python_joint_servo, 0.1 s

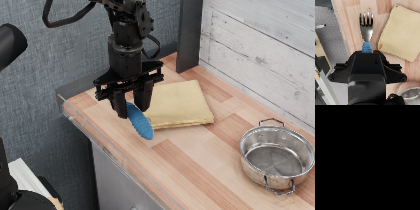R joints 28 3 35 0 52 -55, 233 118 55, 0 -1 -100, 99 -17 0, 21. Camera -57 -304 450, 49 62 -61, 78 -63 0
arm.servo_j([0.485, 0.049, 0.611, 0.008, 0.906, -0.953])
arm.gripper.move(0.021)

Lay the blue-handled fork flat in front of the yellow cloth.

arm.servo_j([0.517, 0.062, 0.619, 0.009, 0.878, -0.930])
arm.gripper.move(0.014)
